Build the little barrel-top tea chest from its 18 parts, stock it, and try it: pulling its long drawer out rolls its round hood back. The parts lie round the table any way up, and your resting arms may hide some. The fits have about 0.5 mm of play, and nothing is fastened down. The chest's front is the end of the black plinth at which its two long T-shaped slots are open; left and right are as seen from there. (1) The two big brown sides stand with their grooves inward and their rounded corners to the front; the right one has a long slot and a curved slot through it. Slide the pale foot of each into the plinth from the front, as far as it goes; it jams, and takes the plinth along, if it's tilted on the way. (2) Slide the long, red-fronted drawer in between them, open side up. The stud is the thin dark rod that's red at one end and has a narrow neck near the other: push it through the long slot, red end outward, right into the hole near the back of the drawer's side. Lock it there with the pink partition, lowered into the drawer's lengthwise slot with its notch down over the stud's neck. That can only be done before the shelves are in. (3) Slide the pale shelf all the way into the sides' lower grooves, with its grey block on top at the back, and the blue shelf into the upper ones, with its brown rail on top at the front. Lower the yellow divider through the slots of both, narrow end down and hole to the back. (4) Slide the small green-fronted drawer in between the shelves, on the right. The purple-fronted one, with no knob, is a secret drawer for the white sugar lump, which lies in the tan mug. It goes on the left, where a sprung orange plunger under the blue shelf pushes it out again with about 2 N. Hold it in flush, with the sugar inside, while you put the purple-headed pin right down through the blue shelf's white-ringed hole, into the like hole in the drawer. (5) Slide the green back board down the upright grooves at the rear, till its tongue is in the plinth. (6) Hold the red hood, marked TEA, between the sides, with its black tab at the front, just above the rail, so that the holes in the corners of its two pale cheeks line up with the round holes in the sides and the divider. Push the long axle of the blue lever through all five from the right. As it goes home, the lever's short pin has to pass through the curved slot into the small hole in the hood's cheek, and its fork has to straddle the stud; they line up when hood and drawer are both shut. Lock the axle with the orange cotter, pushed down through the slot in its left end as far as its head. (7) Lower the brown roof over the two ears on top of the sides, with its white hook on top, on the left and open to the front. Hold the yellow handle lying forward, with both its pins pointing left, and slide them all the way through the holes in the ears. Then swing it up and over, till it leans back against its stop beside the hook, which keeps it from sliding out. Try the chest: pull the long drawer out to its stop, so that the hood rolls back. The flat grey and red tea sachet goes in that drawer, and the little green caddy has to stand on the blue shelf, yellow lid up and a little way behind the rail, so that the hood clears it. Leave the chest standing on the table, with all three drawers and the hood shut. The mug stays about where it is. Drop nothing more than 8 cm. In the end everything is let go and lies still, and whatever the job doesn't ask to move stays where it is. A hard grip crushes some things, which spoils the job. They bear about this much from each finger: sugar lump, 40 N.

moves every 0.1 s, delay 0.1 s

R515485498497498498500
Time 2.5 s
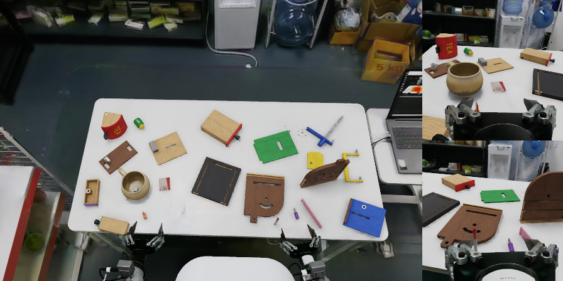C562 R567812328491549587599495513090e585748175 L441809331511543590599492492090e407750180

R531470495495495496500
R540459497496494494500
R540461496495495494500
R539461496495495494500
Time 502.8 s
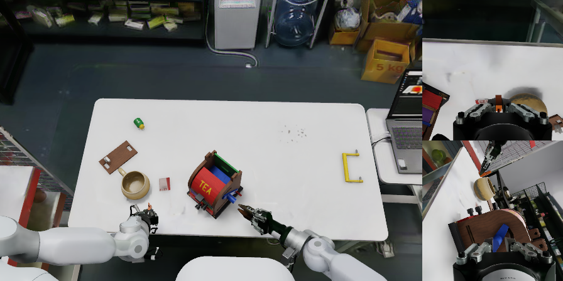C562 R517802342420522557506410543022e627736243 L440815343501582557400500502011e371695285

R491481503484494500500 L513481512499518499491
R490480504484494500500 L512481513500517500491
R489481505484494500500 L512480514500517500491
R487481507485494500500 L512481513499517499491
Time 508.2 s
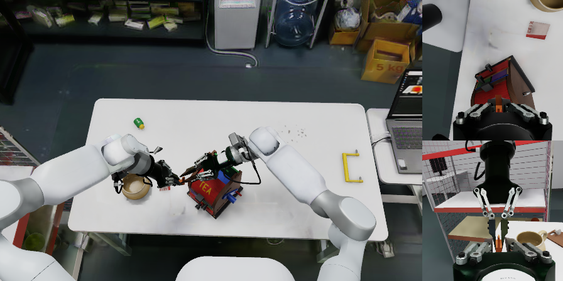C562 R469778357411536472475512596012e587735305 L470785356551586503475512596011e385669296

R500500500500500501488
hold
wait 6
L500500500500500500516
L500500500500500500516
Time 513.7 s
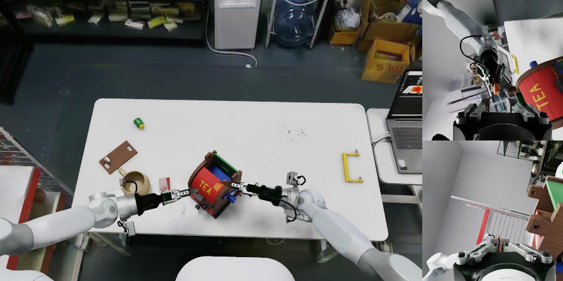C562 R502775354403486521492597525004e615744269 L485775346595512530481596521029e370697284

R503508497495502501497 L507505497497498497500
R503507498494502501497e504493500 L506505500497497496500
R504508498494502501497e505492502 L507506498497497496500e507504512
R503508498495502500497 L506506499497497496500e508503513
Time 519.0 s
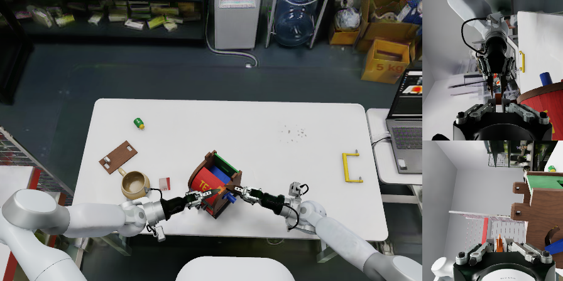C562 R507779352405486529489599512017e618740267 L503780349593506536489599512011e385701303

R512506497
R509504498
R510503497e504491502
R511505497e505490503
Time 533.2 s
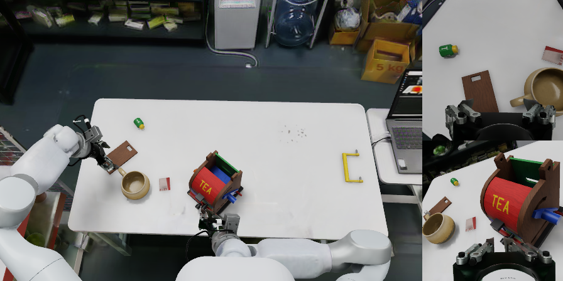C562 R488797338471571564593537501017e600744289 L402809391526594524550508414089e385683301

L477522506495490501500
L485513503497494501500
L488510504498495501500
L489510505498495500500
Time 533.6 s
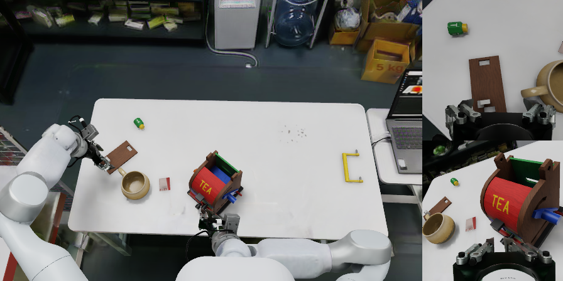C562 R488797338471571564593537501017e600744289 L394816393522595521561503421089e388691306

L489511504498495500500
L490509503498496501500
L492507503499497501500
L494506503499497500500e501510501
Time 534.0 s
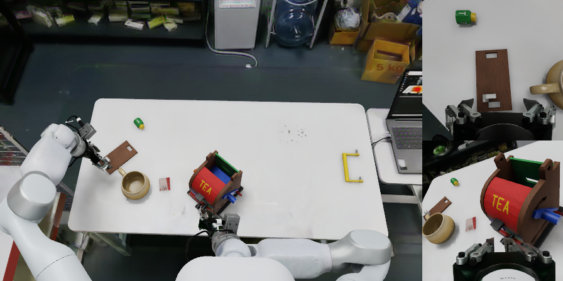C562 R488797338471571564593537501017e600744289 L390820394520596519565501424089e390696307

L494505502
L495505503499498500500
L495505502499497501500
L497504502
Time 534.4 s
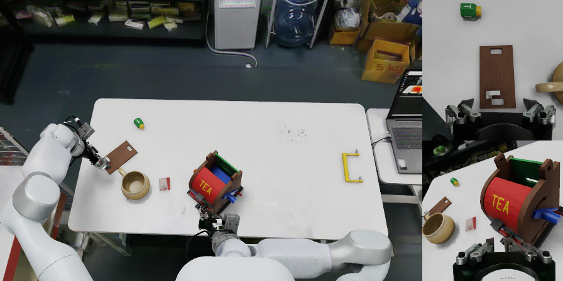C562 R488797338471571564593537501017e600744289 L388822395519596518568500426089e391699308

L498501502
hold
hold
hold
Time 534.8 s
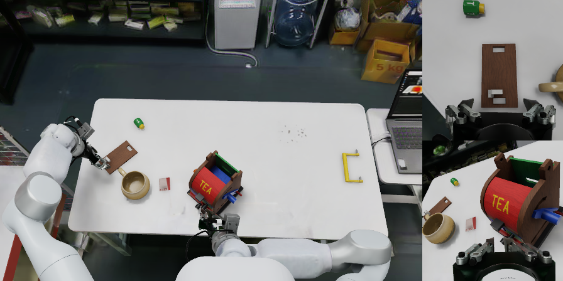C562 R488797338471571564593537501017e600744289 L388823395518597518569500427089e392701309

hold
L503510502
L505517503
L505520501
L502515502499500500500
L501511501
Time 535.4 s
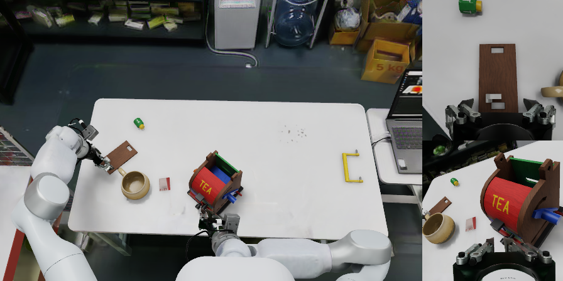C562 R488797338471571564593537501017e600744289 L390830396519597517569499427089e395705310

L501508502
L501507502
L500504501
L500505500
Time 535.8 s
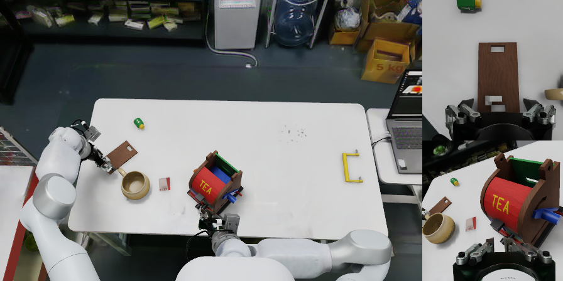C562 R488797338471571564593537501017e600744289 L390832396519597517569500427089e397709311

L501506501
L501505501
L501503501
L500502501
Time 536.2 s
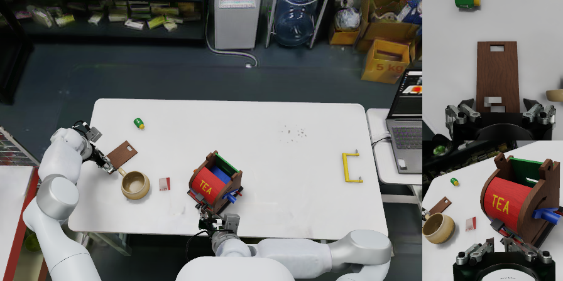C562 R488797338471571564593537501017e600744289 L390834397519597517569500427089e398711312

L500503500
L501503501
Le505500503
Le504498503
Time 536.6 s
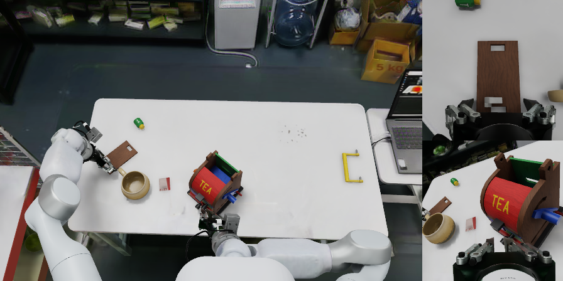C562 R488797338471571564593537501017e600744289 L391835397519597517569499427089e398712312

L496500499499500501460
L497498501500500500460
L498499500500500501460
L499501498500500501460
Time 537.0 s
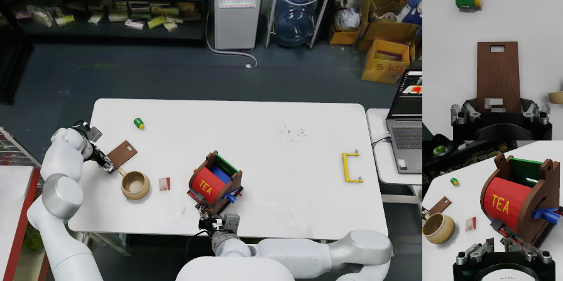C562 R488797338471571564593537501017e600744289 L391835397519597517569499427078e399712312

L499500499500500500460
L499500499500500500460
hold
hold
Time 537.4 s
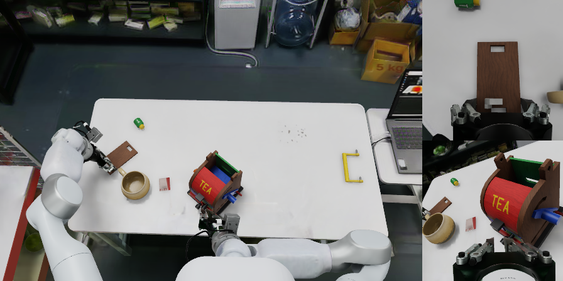C562 R488797338471571564593537501017e600744289 L391835397519597517569499427078e399711312

hold
hold
L499487501
L499475500
L501466503
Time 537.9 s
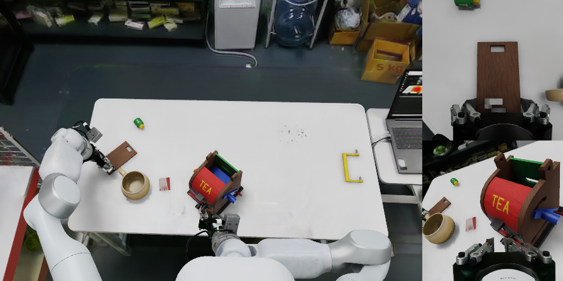C562 R488797338471571564593537501017e600744289 L390831396518597517569500428078e398707312

L503466503
L520466504499508497490
L535465505499516494490
L542464507500518494490
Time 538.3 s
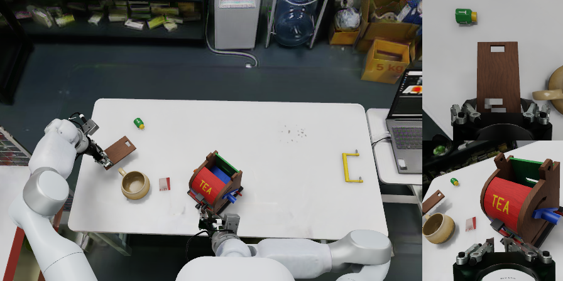C562 R488797338471571564593537501017e600744289 L397818396524596513560496420078e396697312

L539463505500518495490
L540463501499519495490
L541464500499519496490
L540465498500518496490
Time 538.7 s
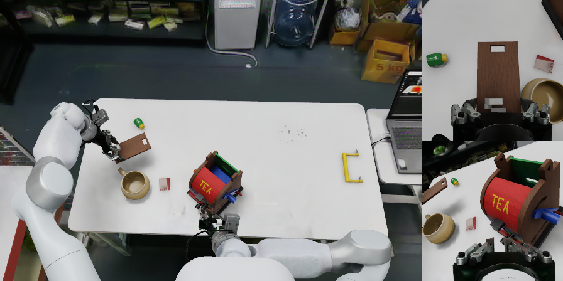C562 R488797338471571564593537501017e600744289 L412804396533595503536491407078e400691314

L542466496500518496490e506485502
L543469493500519497490e507486502
L549469495501520496490
L545475494501518497490
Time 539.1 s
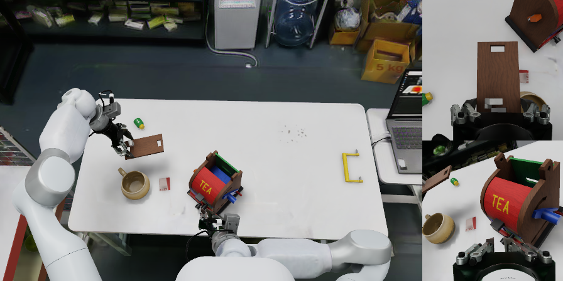C562 R488797338471571564593537501017e600744289 L426794393535593495513490401078e403685315

L539481494501515498490
L534484492500513498490
L535486493501513499490
L536487493501513499490
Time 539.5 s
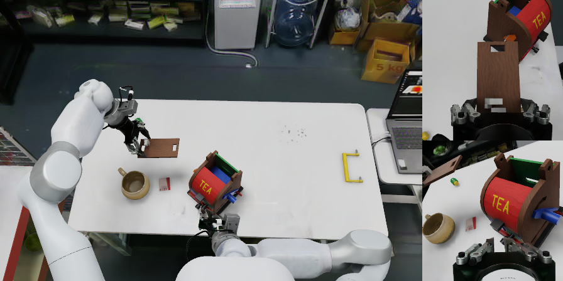C562 R488797338471571564593537501017e600744289 L440787390536593488492490401078e408680316

L538488493501513499490
L537490493502513500490
L539491493502513500490
L540492492502513500490
